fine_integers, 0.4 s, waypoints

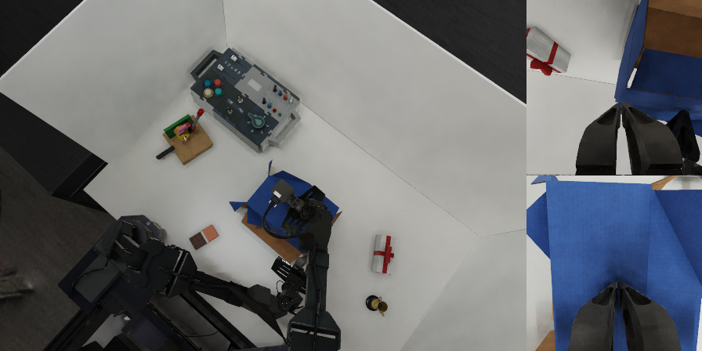R 384 -17 153, 3 34 -94, 100 1 4, 0. L 298 -145 172, 74 -1 -67, -9 99 -11, 0. Camera 205 -39 1269, 17 13 -98, 64 -77 1
38410,-1651,15258,-20267,-20702,-3890,0,29793,-14496,17213,-1561,23033,-851,0

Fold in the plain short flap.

37969,-2295,13429,-20513,-20608,-3203,0,26636,-18658,9063,-217,24539,266,0
